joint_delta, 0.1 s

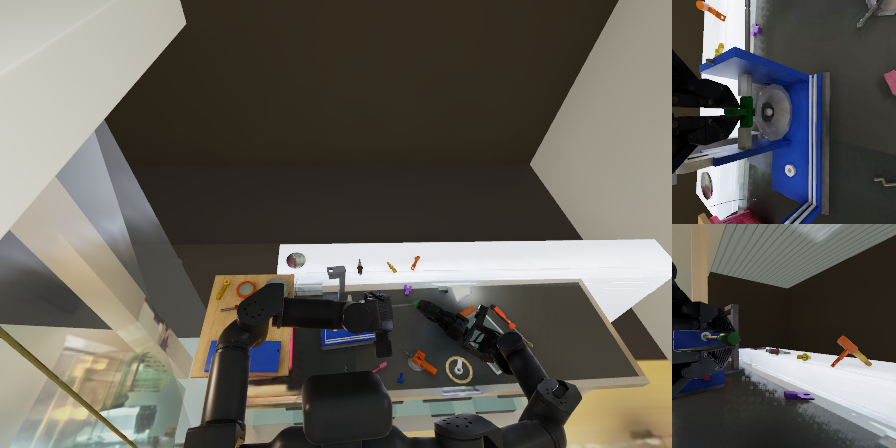R joints -37 -65 55 -61 -131 49 48, 508 -322 112, 62 78 0, 0 0 -100, 16. L joints -94 3 -101 -92 -35 11 -85, 494 -118 145, 56 7 -82, -11 99 0, 8. Camera -85 24 1179, 68 -4 -73, -3 -100 2

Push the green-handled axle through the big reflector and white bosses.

R500500500500500500500484 L499500501505502495503492
